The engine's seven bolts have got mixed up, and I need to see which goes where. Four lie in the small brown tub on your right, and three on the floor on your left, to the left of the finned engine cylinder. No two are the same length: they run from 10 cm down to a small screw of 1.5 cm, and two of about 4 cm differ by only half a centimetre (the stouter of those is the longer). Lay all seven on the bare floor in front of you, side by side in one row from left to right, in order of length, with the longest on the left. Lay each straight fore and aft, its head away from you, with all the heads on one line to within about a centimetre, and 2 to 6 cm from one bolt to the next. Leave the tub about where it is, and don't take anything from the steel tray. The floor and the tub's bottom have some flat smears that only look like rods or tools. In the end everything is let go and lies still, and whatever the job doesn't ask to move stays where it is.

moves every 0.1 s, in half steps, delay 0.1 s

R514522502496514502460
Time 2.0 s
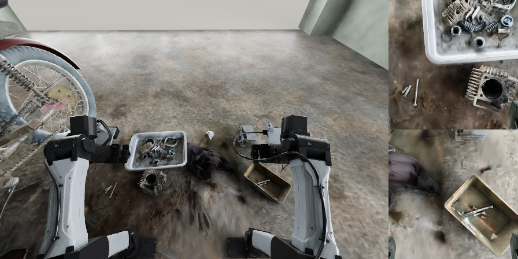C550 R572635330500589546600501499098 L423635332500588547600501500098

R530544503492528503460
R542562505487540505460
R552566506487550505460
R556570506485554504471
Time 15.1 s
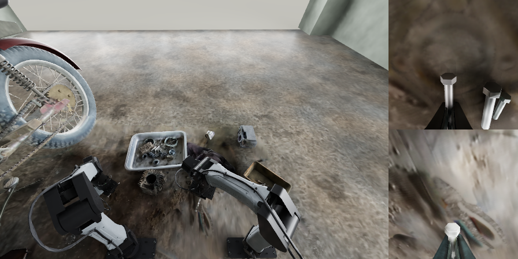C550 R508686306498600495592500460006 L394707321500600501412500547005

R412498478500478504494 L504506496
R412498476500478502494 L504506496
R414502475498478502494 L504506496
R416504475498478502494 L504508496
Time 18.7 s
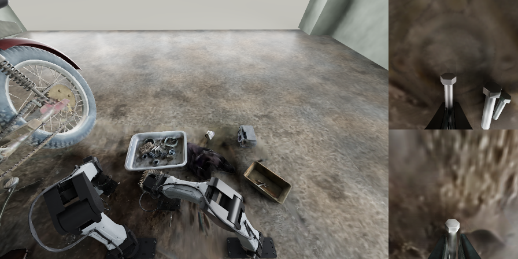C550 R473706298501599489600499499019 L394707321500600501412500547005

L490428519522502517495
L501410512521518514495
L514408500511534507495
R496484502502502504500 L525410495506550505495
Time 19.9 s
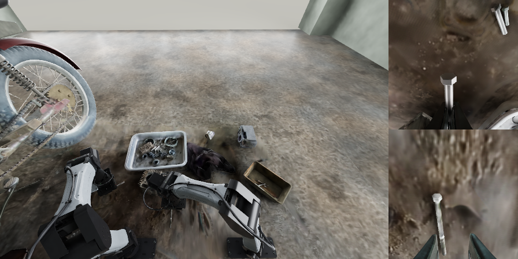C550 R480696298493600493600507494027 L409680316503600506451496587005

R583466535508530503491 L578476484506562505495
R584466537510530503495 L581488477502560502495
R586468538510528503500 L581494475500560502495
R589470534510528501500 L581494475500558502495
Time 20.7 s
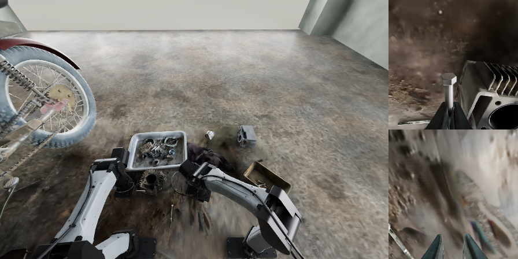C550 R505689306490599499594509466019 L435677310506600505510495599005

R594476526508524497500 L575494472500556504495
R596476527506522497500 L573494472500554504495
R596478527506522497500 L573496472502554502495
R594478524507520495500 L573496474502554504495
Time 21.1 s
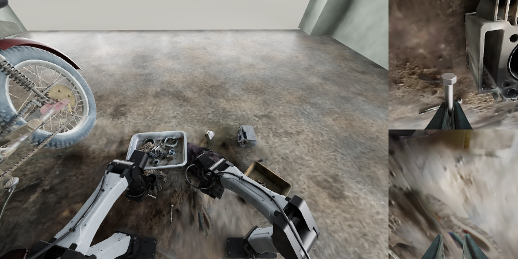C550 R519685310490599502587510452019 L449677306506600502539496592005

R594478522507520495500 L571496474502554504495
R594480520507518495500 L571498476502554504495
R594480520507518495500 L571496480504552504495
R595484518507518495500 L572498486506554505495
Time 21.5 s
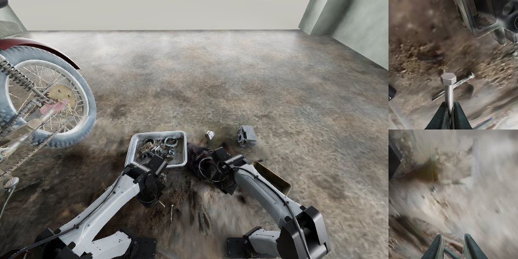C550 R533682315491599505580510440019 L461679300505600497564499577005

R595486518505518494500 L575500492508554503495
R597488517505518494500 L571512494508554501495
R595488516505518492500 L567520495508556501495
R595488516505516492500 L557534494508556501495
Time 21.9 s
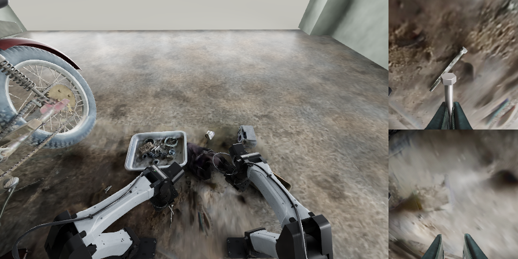C550 R547681318493599507571510430019 L473682297503600495583500556005

R593488516505516492500 L547548493508558503495
R595488518505516492500 L529562491505560507495
R594488522505518492500 L515570490505560509495
R595488529505518492500 L505566492505558509495
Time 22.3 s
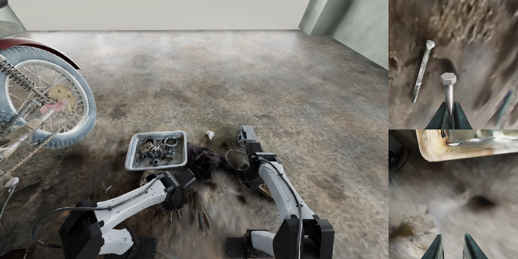C550 R561681320495600508561510422019 L482692296503600496595498532005

R595486530505518492500 L500560496505556507495
R597488533507518493500 L496552498505548507495
R597492535507518493500 L494544497505540507495
R593506532507518493500 L494532497503528506495
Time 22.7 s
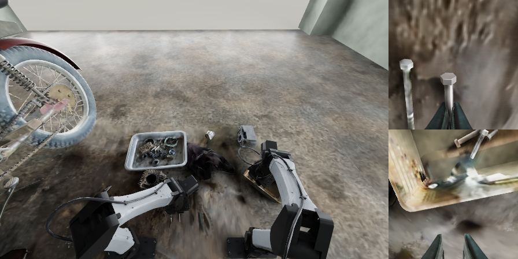C550 R575682323497600509551509414019 L483702295501600496600499510005

R588516528505518492500 L496522500504518504495
R562512519503512492500 L498512502506512503495
R545520513503512492500 L498504502506510503495
R537526512505512492500 L498500502504508502495
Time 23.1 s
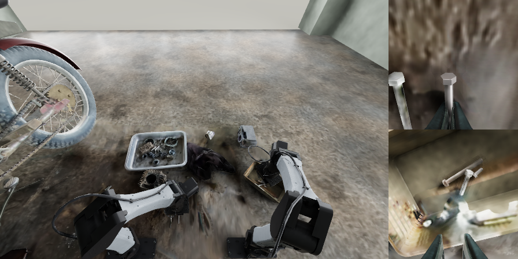C550 R585686327499599511543510410019 L482706295501600496600500503005

R534536504501514494500 L500498502504508502495
R523534488494512497500 L500498502504508502495
R517532488494512497500 L500498502504508502495
R517528490496514498500 L500498502504506502495
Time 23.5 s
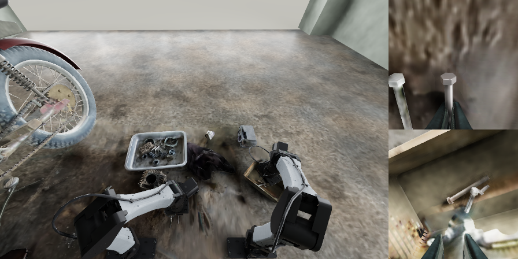C550 R588690329502599514540512409019 L482706295500600496600500502005

R517530490494514497500
R515528488494514497500
R515524490496512498500
R515522490496510498500
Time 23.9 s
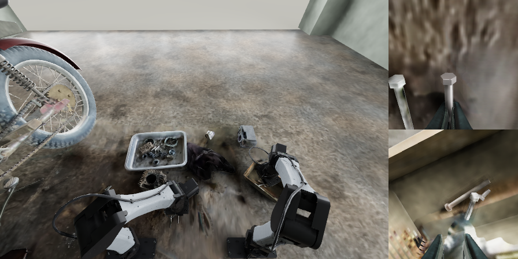C550 R588693329502599514537512408019 L482706295499600498600501499005

R515524490496510498500
R515524490494508497500
R515518488494508497500
R515512490496506498500
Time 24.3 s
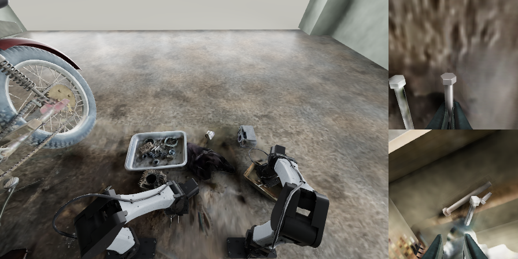C550 R588696329502599513536512407019 L482706295499600498600501499005

R515508490496506496500
R515506490496506498500
R515506490496506498500
R513506489496506498500
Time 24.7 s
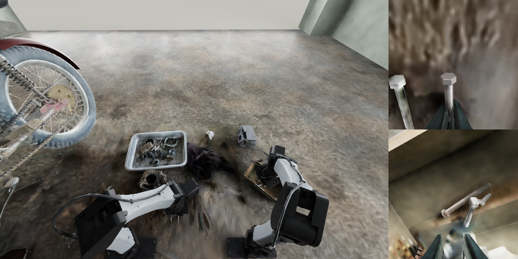C550 R589696329503599513535511407019 L482706295499600498600501499005

R511506491496506498500
R507504495
R504502496
hold
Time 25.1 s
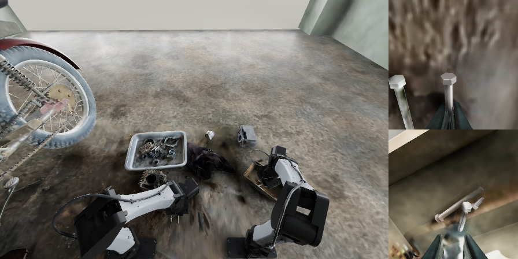C550 R590697328504599512533510406019 L482706295499600498600501499005

hold
hold
hold
R498504500500510502500 L502498500500500500523
R498510500498520504500 L502498500500500500523
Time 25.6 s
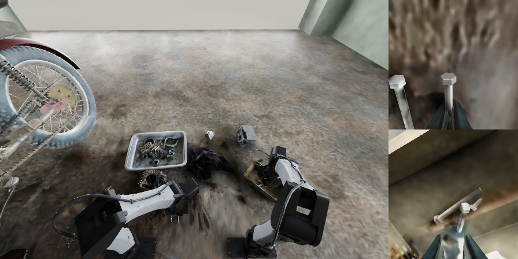C550 R590697328504599511532509406019 L482706295499600498600501499008

R498514500497530506500 L502500500500500500516
R498516500497534506500
R496524498493526507500
R495534493489516507500
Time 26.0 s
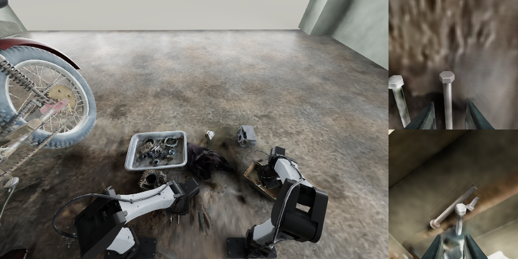C550 R590699327503600508520508402019 L482706296500600498600500499026

R493538491487506507500 L506486505505500494500
R493534491487502507500 L511470507509500487500
R495524493491500505500 L517446514517500478500
R496516496494500503500 L522426517523500470500
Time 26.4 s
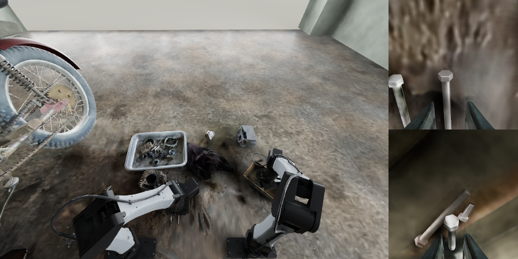C550 R589705326500600501515501401019 L483704296502600500600498499026

R496510498 L502420514517492478535
R496510498 L481420512509484491535
R496510500 L468422517504478496517
R496510498 L465422524506474497500
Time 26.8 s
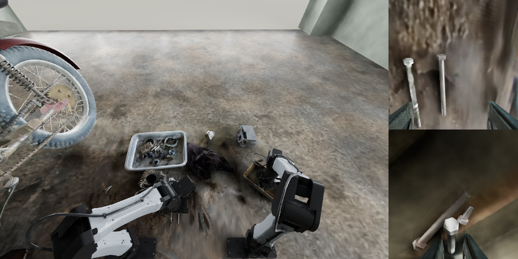C550 R589705326500600501515501401019 L483692296510599506599490501061

R496510498 L453428527506474497500
R496510498 L447434528506474497500
R496510498 L436448531506474497500
R496510498 L432456531506476497500
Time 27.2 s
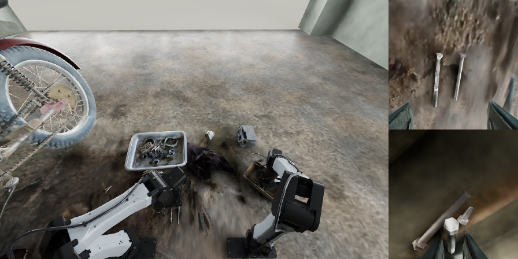C550 R589705326500600501515501401019 L475681299509599508598490515061

R496510498 L424470530506480499500
R496510498 L423478528506482499500
R496510498496500502481 L421486526506484501500
R496510498496500502481 L421492524504484500500
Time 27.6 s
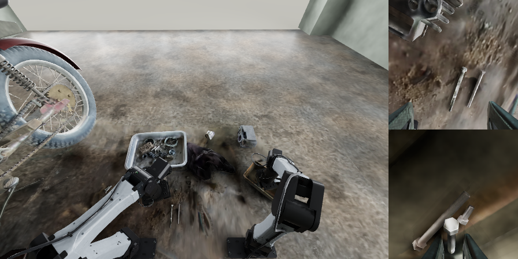C550 R589705325499600500515500401012 L462677304507599511595490530061

R496508500498500502495 L419498519502486500500
R496508500498500502495 L420502517500486500500
R496506500498500502495 L420504513500488500500
R496508500 L422504512498488500500
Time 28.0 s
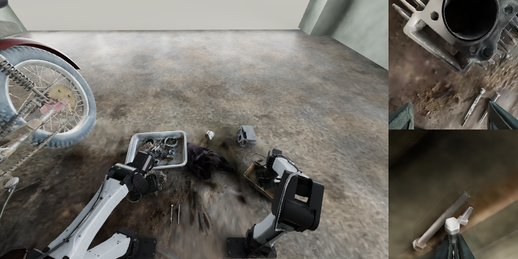C550 R589706325499600500514500401005 L448676309504599513590490543061

R496506500 L422504512498488500500
R496506500 L424504514498488500500
R496508500 L426504518498488500500
R496506500 L427500522500488498500
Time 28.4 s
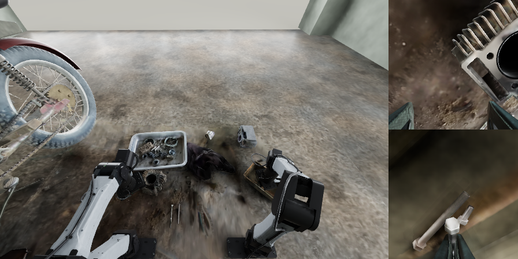C550 R589706325499600500514500401005 L435676311501599512584493553061

R500492504504498500495 L425496526502488498500
R501476510508498497495 L425496528504488498500
R504454517517498494495 L425496528504488498500
R508432523527498489495 L425498528504486498500
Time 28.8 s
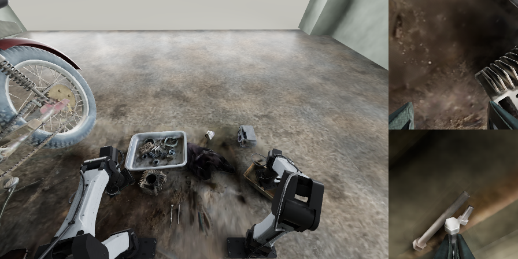C550 R589705325500600500514500401005 L421676315499599510578494563061

R508434523525498489495 L423498528504484498500
R504454515519498492495 L423498528502484500500
R501476508508498497495 L423504526502484500500
R499482506506498499495 L421508528504484500500
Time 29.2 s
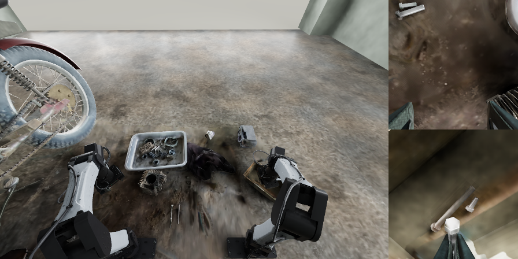C550 R590699327503600508514508401006 L408677319498599510570494571061

R499482506506498497495 L423520524502482500500
R499482508508498497495 L425530522502480500500
R499482506506498499495 L436546517500480500500
R499486506 L446556512500480500500
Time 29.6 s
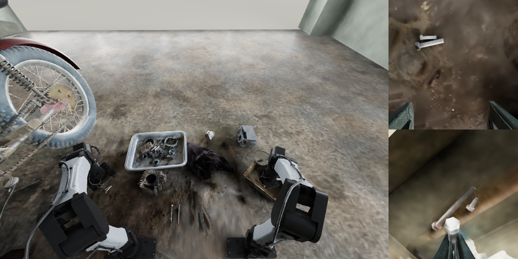C550 R590698328504599510514509401006 L396681323496599510562494578061

R500494504 L467542504500484500500
R500496504 L478544496498484498500
R500496504 L483550490496484498500
R500496504 L481558486494484497500
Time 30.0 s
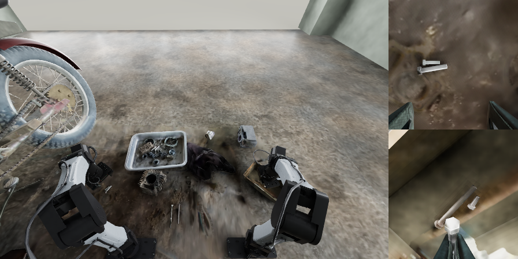C550 R591698328504599511514510402006 L390686327494599513557493582061

R500496504 L490548481492486495500
R500496504 L490540481494488497500
R500496504 L490536485496488498500
R502496504 L490536485494488497500
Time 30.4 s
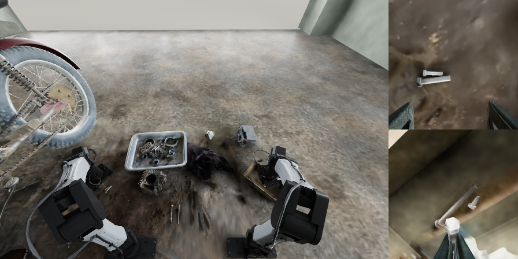C550 R590698328504599511514510402006 L388691328494599512554493584061

R502498504 L492536481494488497500
R502498504 L494532483494490497500
R502498504 L494532481494492497500
L492534483494492497500
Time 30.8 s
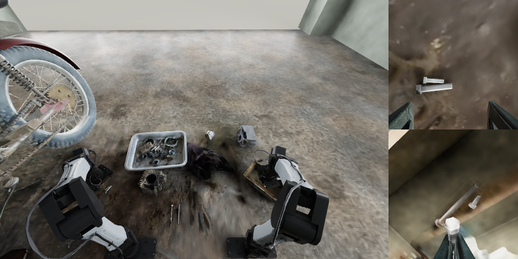C550 R590697328504599511515510402006 L387694328494599511551493586061

R502498504 L492532481494494497500
L496526481494494497500
L498522482494494497500
L498520482496494498500
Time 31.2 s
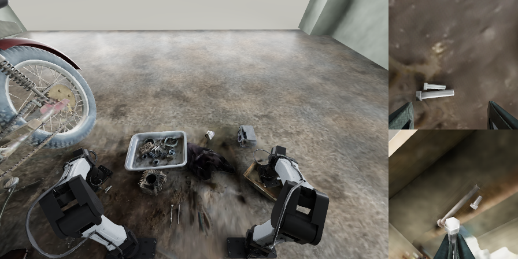C550 R590697328504599512515511402006 L386696328494599511550494586061

L500518482496496498500
L500518482496496498500
L500518482496496498500
L500514486
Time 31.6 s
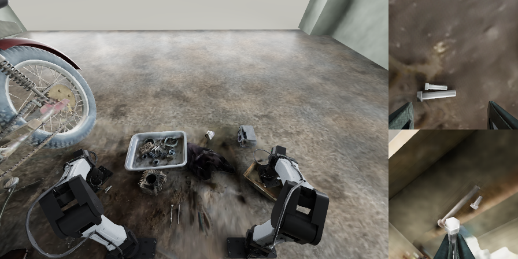C550 R591697329504599512515511402006 L386697327494599510549494587061

L499508492
L500504496
hold
hold
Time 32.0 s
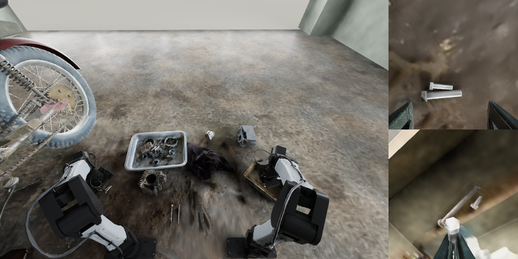C550 R591697329504599512515511402006 L386698326494599509548495587061

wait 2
R500476496 L498510496496498498500
R503450494 L497520492494498495500
R499428494502492500495 L501532488491498493500
R499416494504482498495 L505536489489500491500
R477426487504472500495 L507536491489502491500
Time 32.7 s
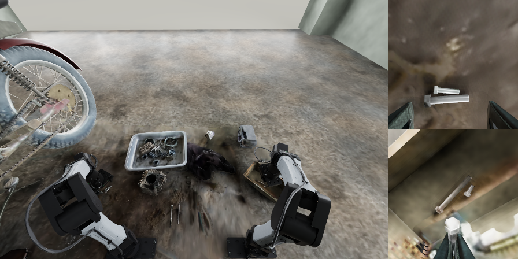C550 R590690327502600508517508402006 L386702324497600505547497588061

R458442481504464502495 L507534491489502493500
R439466473502462504495 L507522495492502495500
R424480476502458504495 L504514496494502495500
R417496471497458506495 L502508498
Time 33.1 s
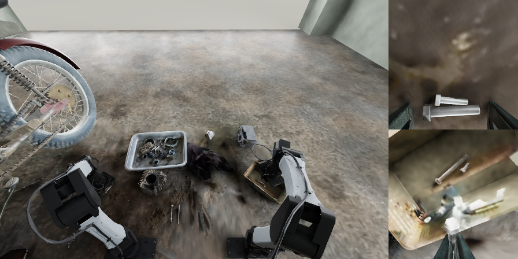C550 R584680324500600510532509406006 L387707323501600500547499588061

R412514460493460505495 L502508498
R412526454489460507495 L502508498
R415526452489462507495 L502508498
R417524453487462505495 L502508498
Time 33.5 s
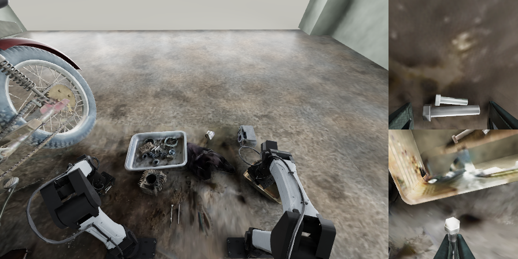C550 R571680321496600509552510415006 L387707323501600500547499588061

R415524452487462505495 L502508498
R417524451487464505495 L502508498
R419524449488464503495 L502508498
R421524449488466503495 L502508498
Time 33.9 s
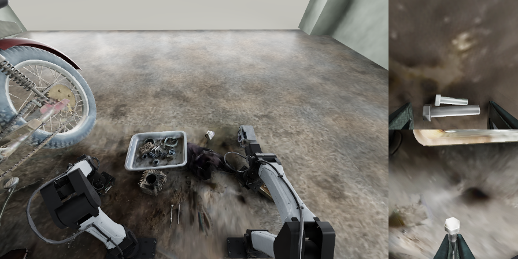C550 R557681316493600504569508428006 L387707323501600500547499588061

R423524449488468503495 L502508498
R425526450488470501495 L502508498498502498460
R425526448486470500495 L502508498498502498460
R427526448486470500495 L504508498496502498460
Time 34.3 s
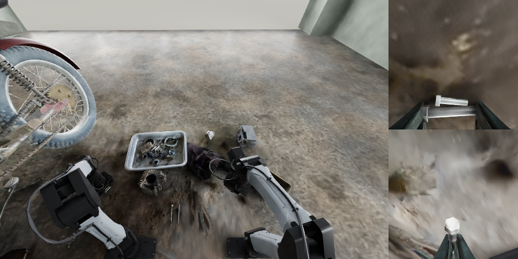C550 R543682311492600500584507446006 L387707323501600500547500588041

R429528450484472498495 L504508498498502498460
R431536450484472496495 L504508498498502498460
R431540454484472496495 L504508498498502498460
R432544456486472496495 L504508498
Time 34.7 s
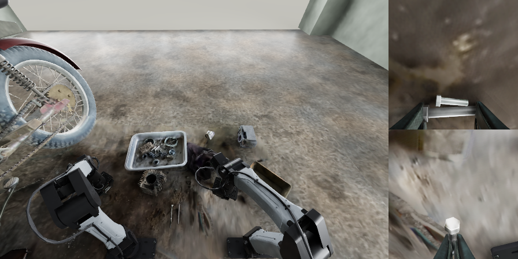C550 R530684305493600494593505464006 L387707323501600500547500588041

R434548459487470495495 L504508498
R444558464487470495495 L504508498
R453566467487472495495 L504508498
R475550475489482495495 L504508498
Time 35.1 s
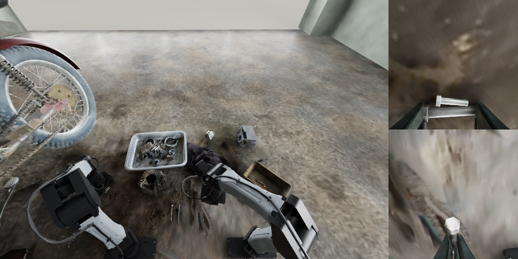C550 R518691300495599489598503481006 L387707323501600500547500588041

R491554475489480493495 L502492502502502500490
R498558478491478493495 L499480506506502503490
R503556476491480493495 L497478508506502505490
R513548471489484491495 L497466510509502507490
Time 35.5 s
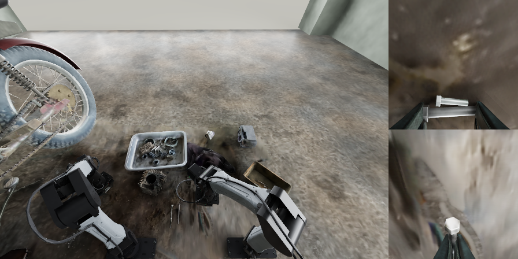C550 R514697300496599488600503491006 L387707323501600500547500588041

R515540475491488493495 L495458511513502509490
R515538477493492493495 L493450513515502510490
R515536477493492493495 L495450513515502510490
R515534477491494493495 L495454513513502509490
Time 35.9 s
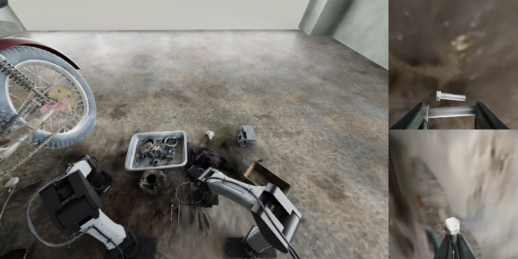C550 R514700300497599487600502495006 L386704324499600503547498588041

R515534477491494493495 L495458511513502509490
R515530477491494493495 L495462510511502507490
R517532476493496493495 L497466510509502507490
R517536478493496493495 L497472508508502505490
